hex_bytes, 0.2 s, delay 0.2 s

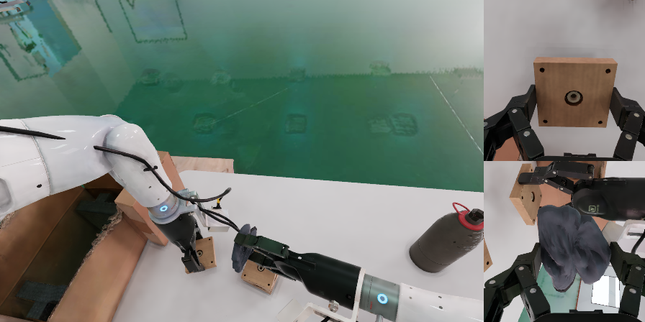R -59 537 218, -87 22 44, -20 -97 10, 73. L -188 649 249, 5 100 -3, 18 -3 -98, 79. Camera 712, -9 75 66, 99 12 0

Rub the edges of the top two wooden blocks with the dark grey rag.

7FB8027FD800800800A737FE7FB8798197EF7D4995
